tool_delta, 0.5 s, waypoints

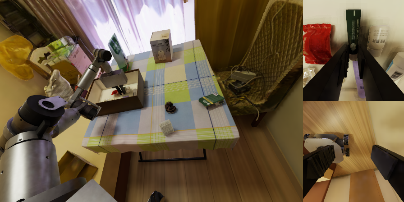R 479 597 -119, -17 95 -25, 86 2 -51, 72. L -365 572 620, -1 100 -1, 100 1 2, 15. Base. Head 35 55. Camera 596, -21 74 64, 96 27 0

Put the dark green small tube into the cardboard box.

R500500500 L499500503500500500515 B500500500 E500500
